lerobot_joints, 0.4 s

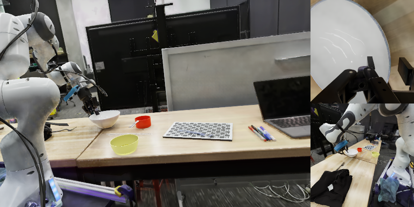R joints 40 34 -16 -95 -13 109 45, 568 185 70, -13 -48 -87, 20 85 -49, 40. Camera -376 -596 375, 90 37 -23, 36 -93 -11
{"j1.pos": 40.5, "j2.pos": 34.4, "j3.pos": -16.5, "j4.pos": -95.0, "j5.pos": -13.1, "j6.pos": 108.7, "j7.pos": 45.3, "grip.pos": 45}

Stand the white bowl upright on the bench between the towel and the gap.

{"j1.pos": 40.5, "j2.pos": 33.4, "j3.pos": -16.6, "j4.pos": -97.2, "j5.pos": -13.2, "j6.pos": 111.4, "j7.pos": 46.5, "grip.pos": 45}
